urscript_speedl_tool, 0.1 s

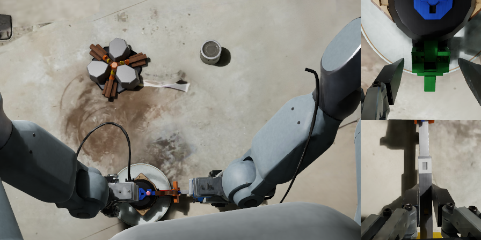R 76 1160 44, -19 98 -1, -4 0 100, 15. L -171 1163 30, 8 100 1, 5 0 -100, 65. Camera 1204, 0 98 20, 100 0 0

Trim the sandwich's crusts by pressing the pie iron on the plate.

speedl(in_tool([0.004, 0.003, 0.000, 0.00, 0.00, 0.00]), a=5) # right
rq_move(255) # right
speedl(in_tool([0.007, 0.000, -0.072, 0.00, 0.00, 0.00]), a=5) # left
rq_move(2) # left
